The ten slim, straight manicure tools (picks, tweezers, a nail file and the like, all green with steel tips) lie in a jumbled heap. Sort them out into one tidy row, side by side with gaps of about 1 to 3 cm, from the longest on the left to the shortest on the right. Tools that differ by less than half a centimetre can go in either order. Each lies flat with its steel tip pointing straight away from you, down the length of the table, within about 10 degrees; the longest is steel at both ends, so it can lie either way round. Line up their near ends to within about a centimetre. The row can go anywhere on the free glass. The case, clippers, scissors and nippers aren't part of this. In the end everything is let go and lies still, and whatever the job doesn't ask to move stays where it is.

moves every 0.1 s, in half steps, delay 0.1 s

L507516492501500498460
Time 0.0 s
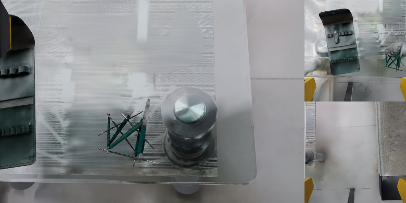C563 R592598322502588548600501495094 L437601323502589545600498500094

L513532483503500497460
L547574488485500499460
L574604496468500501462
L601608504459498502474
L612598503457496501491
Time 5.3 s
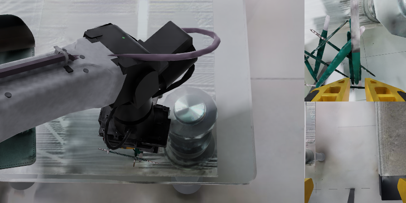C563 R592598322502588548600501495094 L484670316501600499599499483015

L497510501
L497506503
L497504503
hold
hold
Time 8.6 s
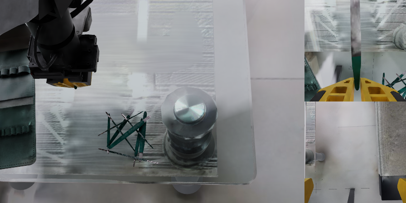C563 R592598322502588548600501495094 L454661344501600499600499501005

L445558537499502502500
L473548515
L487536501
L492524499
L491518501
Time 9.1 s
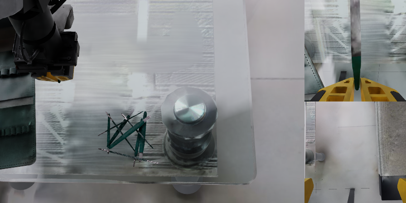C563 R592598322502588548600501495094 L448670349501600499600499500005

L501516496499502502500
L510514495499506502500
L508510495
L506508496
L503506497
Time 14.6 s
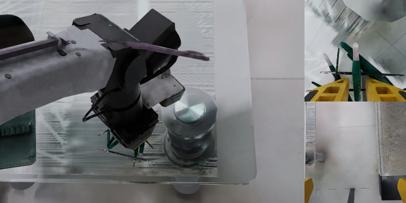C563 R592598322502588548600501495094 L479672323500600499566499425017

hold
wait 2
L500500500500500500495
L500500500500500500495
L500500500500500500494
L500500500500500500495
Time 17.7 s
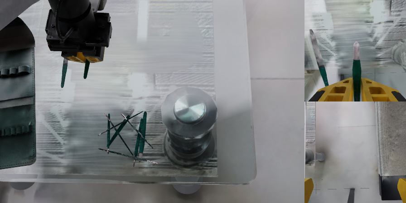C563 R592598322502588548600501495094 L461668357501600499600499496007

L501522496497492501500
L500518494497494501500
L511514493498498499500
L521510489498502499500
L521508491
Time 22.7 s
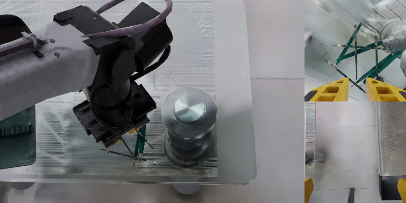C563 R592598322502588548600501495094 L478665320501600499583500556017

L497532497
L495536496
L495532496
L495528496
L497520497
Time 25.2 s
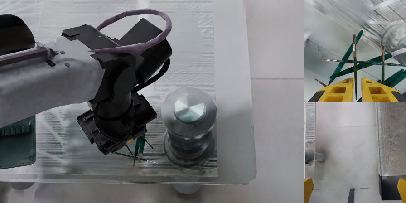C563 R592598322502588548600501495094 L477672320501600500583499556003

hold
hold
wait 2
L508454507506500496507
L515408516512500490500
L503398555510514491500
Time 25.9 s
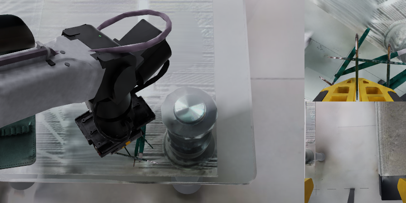C563 R592598322502588548600501495094 L476671318498600496583504556001

L493396593510528491500
L480420627510556491500
L472456639508580495500
L470492636506592496500
L471506634508596496500
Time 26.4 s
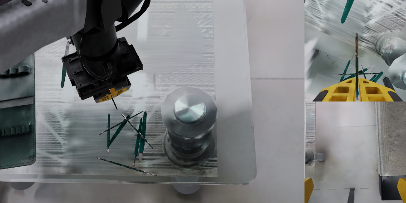C563 R592598322502588548600501495094 L471660340500600498595501532001

L481522608510574495500
L491532582513552494500
L497532537506530496500
L496526511501518498500
L496512505503510499500
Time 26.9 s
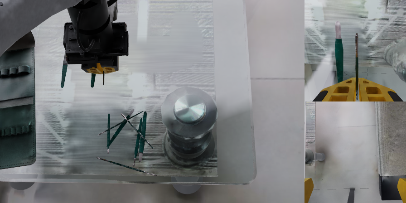C563 R592598322502588548600501495094 L468670352500600497600500503001

L496508505503506497500
L506506500503506497500
L517504496503508497500
L516500497503508499500
L511496498503506499500
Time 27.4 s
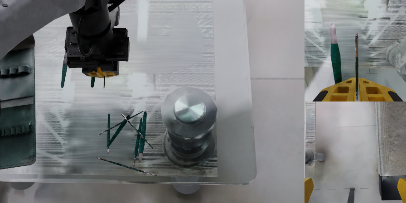C563 R592598322502588548600501495094 L468672352500600498600500501001

L511496500501506496500
L511498500501506496500
L513496500501506496500
L513498499501506496500
L513496500501504496500
L513496500501504496500
L513496500501506496500
L513496500501504496500
L513496500501504496500
L513496500501504496500
L513496500501504496500
L519468507507504494500
L525440514510504491500
L520460510508504495500
L514484509507502494500
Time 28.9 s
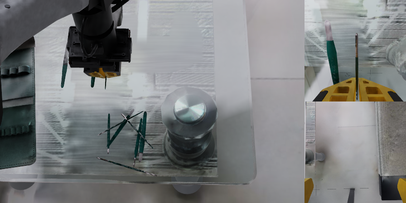C563 R592598322502588548600501495094 L469671352499600498600501499001

L505498504503500497500
L502506501
L501508498
L500506496
hold
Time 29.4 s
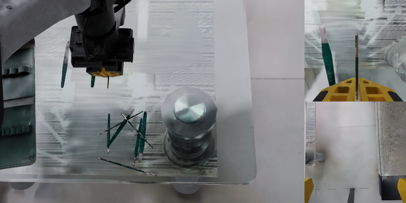C563 R592598322502588548600501495094 L469672352499600499600501499001

hold
hold
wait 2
L505446508506500496514
L509394516514500492512
L511386481511474493507
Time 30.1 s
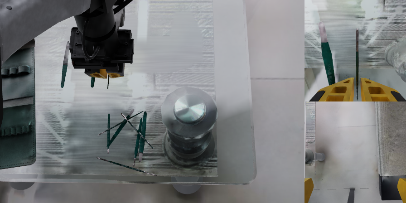C563 R592598322502588548600501495094 L469671350498600496600502499012

L516388452514446492500
L523408421512412492500
L526438403505388491500
L526460397504370491500
L526468397504362491500
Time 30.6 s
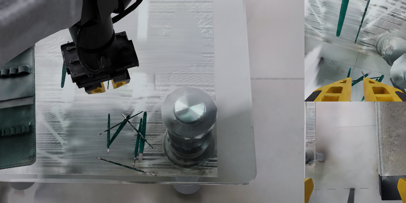C563 R592598322502588548600501495094 L473659333501600500590499543012

L523472393504362491500
L522474395504364491500
L520484413503392493500
L517492432503418493500
L509508465501448498500
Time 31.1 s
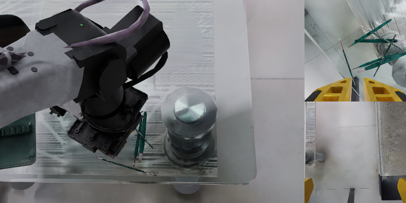C563 R592598322502588548600501495094 L478659311502600501543498590012

L502522484499468502500
L500520500499480502500
L497522501497488503500
L497516501499494504500
L499510502
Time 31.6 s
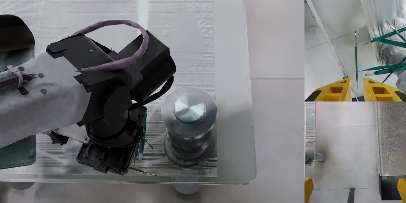C563 R592598322502588548600501495094 L478664309501600500531500595012

hold
L500498504
L500498504
L500498504
L500496504
L500496504
L500496504
L500496504
L500496504
L500496504
L502496505
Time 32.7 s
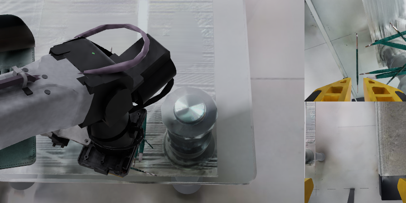C563 R592598322502588548600501495094 L478665309501600500530500595012

L502496505
L502496505
L504494506
L503506503502502501505
L503518503503506499505
L500528500502510501500
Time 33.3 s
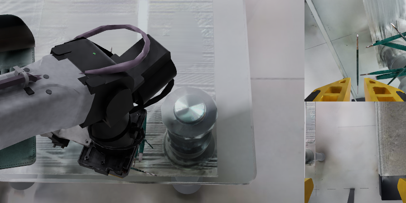C563 R592598322502588548600501495094 L479666310501600500530499595015

L496536494499512502500
L495534492499510504500
L494528493499508504500
L495520496499506502500
L494514498
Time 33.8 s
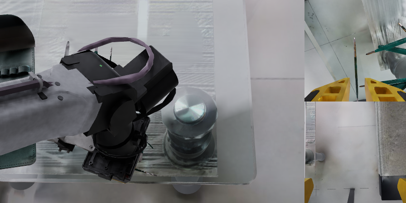C563 R592598322502588548600501495094 L479672309501600500533499594015

L494510498
L494506498
L496504499
L496504499
L496504499
L496504499
L496504499
L496504499
L496502499
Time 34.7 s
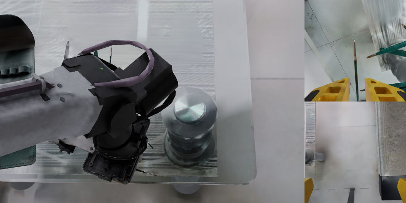C563 R592598322502588548600501495094 L478672309501600500534500594015

hold
L496502499
hold
hold
L496502499499500502495
L496500499499500502495
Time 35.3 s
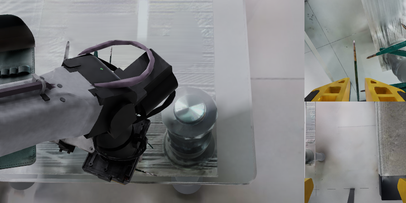C563 R592598322502588548600501495094 L478672309501600500535499594015

L496500499499500502495
L498500499499500502495
L498500499500500500495
L498500499500500500495
L497500497499500502495
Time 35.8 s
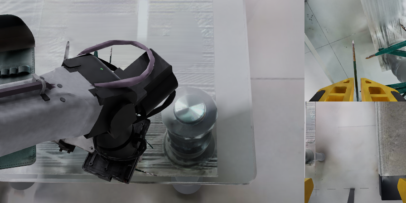C563 R592598322502588548600501495094 L478672309501600501535499594002

L497500497
hold
hold
L506456507504500495500
L516410515511500489507
L493388553513518488500
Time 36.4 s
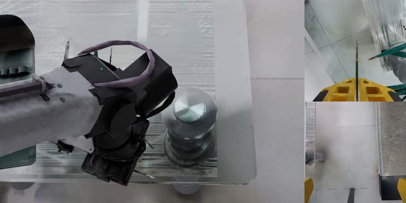C563 R592598322502588548600501495094 L476671307498600498535503594001

L475376595518536485500
L443420619509564493500
L424464623502590501500
L421486624501610503500
L420492622501620503500
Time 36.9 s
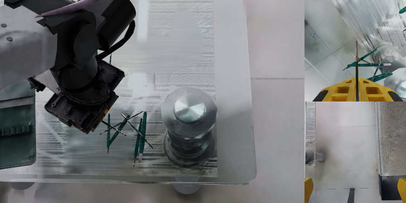C563 R592598322502588548600501495094 L465659328501600500564500577001

L419486626504622500500
L419486630508622496500
L419500626507612498500
L421512620504604500500
L439526599506576500500
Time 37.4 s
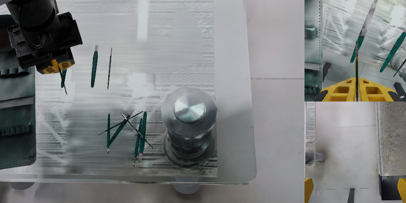C563 R592598322502588548600501495094 L447662352501600499598499522001

L457534582509552499500
L476534540504530500500
L489532513501516498500
L492520504500508500500
L492518499
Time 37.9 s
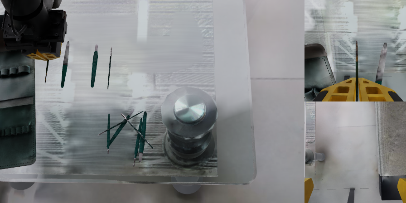C563 R592598322502588548600501495094 L442670359501600498600499500001

L504512501500502500500
L513510499501504498500
L513508500
L508504501
L507500503
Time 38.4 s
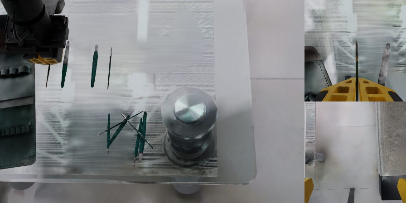C563 R592598322502588548600501495094 L443672359501600498600499498002

L506500502
L506500502
L506500502
L504500501
L506500502
L504500501
L504500501
L504500501
L503500503
L504500501
L506448513510500497516
L507396522517500496516
L529388492514522497510
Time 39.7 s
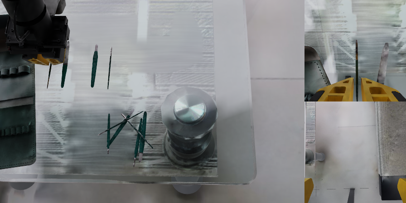C563 R592598322502588548600501495094 L442671357500600495600500498015

L551390468514544497500
L577410443514572497500
L587438426511590498500
L588460418509600499500
L588466420509604499500
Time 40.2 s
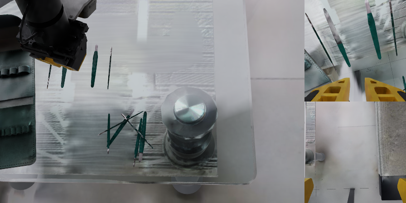C563 R592598322502588548600501495094 L457659345500600499590499456015

L587470422508600496500
L584472423508594496500
L570480439508568495500
L557486451508546495500
L531500475504522495500
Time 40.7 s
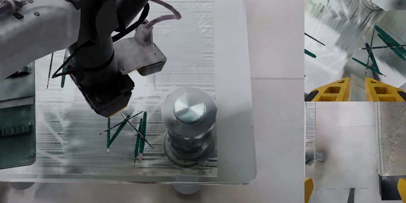C563 R592598322502588548600501495094 L474659329500600499552499415015

L512514492501508498500
L503516499
L500522500497500501500
L498520499
L500514500
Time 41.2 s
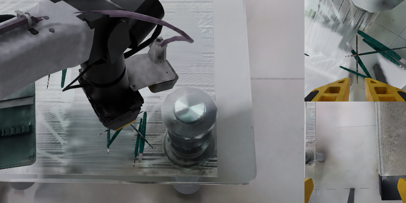C563 R592598322502588548600501495094 L475664327499600498549499413015

L499506502
hold
hold
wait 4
L500508500
L498518499
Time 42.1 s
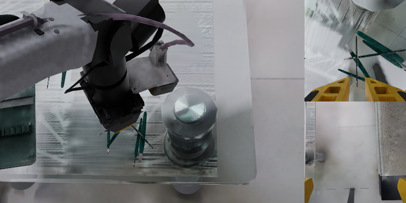C563 R592598322502588548600501495094 L475665328499600498549499413015

L497528497
L495530496
L495528496
L495524496
L496518499
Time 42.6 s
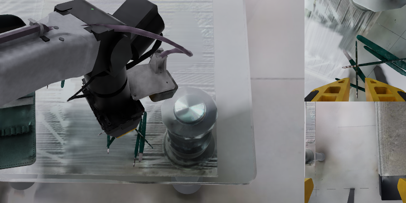C563 R592598322502588548600501495094 L475670327500600499549499413015

L498514499
L497508501
L498504499
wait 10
L499500502500500500495
L499500502500500500495
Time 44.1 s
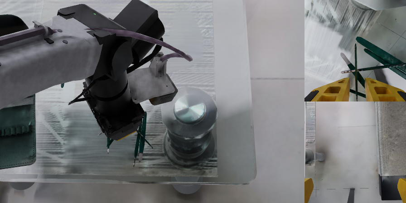C563 R592598322502588548600501495094 L475672327499600498549499413015

L499500502500500500495
L499498502500500500495
L499498502500500500495
L499498502500500500495
L499498502500500500495
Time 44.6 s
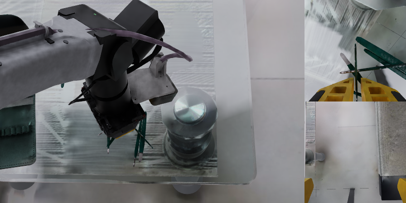C563 R592598322502588548600501495094 L475672327499600498549499413002

hold
hold
hold
L507450511507500494500
L514402520514500490507
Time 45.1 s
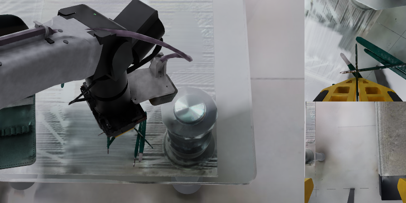C563 R592598322502588548600501495094 L474672327498600497549498413001

L478388509512528492500
L441386497512556492500
L411432486513592494500
L402482476512622496500
L423538471506604500500
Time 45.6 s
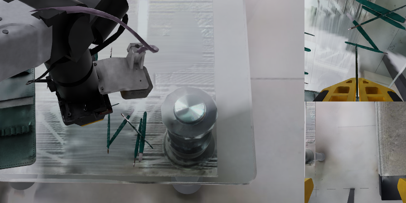C563 R592598322502588548600501495094 L461658325500600501518500402001

L451566477501576503500
L478560483497544503500
L490546486493524502500
L498532495496512500500
L498524495498506499500
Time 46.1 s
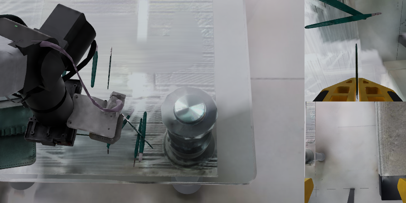C563 R592598322502588548600501495094 L454670322498600499487498401001

L507514492498506499500
L514510490500508500500
L514508490501506498500
L511504493
L507502492
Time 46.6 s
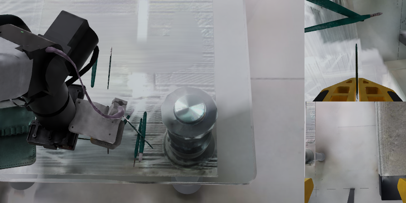C563 R592598322502588548600501495094 L455672322498600499485498401001

L508500495
L508500495
L508500495
L508500495
L508500495
L508500495
L506498496
L505498498
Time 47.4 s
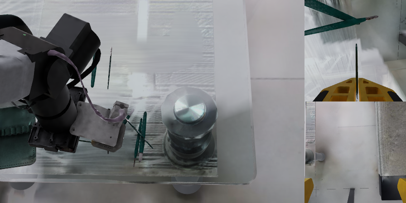C563 R592598322502588548600501495094 L455672321498600498484498401001

L504496500
L504496500
L504496500
L504496500
L504496500
L504496500
L502496501
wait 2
L507452511508500495516
L511408521514500492516
L514402525514462490509
L520420533515424489500
L513456518506386489500
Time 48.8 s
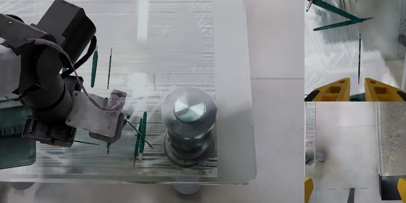C563 R592598322502588548600501495094 L457661322501600503495504400015

L509474510499364491500
L509476510499352491500
L510476512502346490500
L510480512502342490500
L510482512499342491500
